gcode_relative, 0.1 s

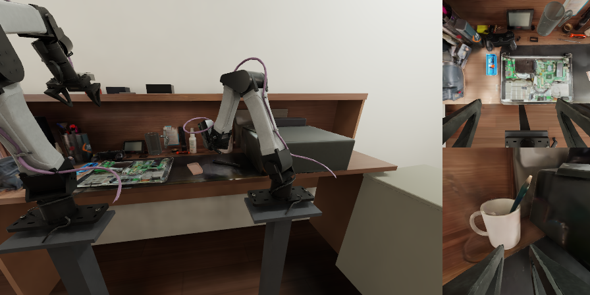R 428 -198 89, 83 -50 -25, -52 -86 2, 30. L 269 352 310, 48 0 -88, 0 -100 0, 90. Camera -395 -64 338, 94 -13 -32, -14 -99 0

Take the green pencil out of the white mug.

T1 G91 G1 X3.2 Y-1.7 Z1.8 A1.0 B-2.9 C-2.3 S30.2
